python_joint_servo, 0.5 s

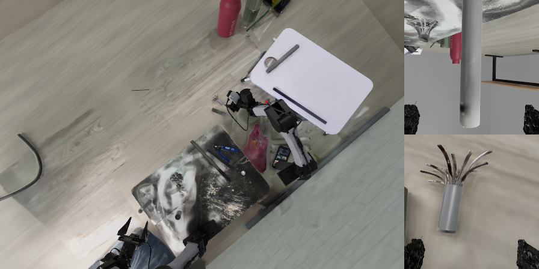R joints -1 163 87 26 -21 -21, 540 -268 64, 61 33 -72, 46 -89 -2, 72. L joints 61 115 82 -90 58 -53, 258 488 408, 60 -67 -45, 74 67 -1, 78. Camera 374 56 1330, 6 -4 -100, -56 -83 0
right.servo_j([-0.026, 2.839, 1.512, 0.454, -0.360, -0.364])
right.gripper.move(0.072)
left.servo_j([1.071, 2.008, 1.439, -1.572, 1.007, -0.929])
left.gripper.move(0.078)

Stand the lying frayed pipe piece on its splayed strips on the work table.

right.servo_j([-0.019, 2.840, 1.525, 0.439, -0.365, -0.372])
